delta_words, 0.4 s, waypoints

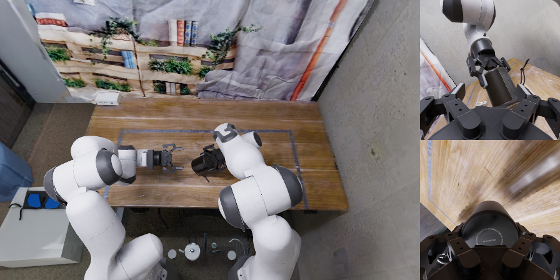R -4 1113 590, -67 74 5, 52 52 -68, 77. L -121 1074 589, 100 0 0, 0 55 -84, 85. Camera 1239, 1 84 55, 100 -1 0

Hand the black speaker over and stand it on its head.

R right 2 down 12 near 1 tipnear 2 cw 3 tipright 18 close 40 L left 1 down 1 near 1 tipaway 0
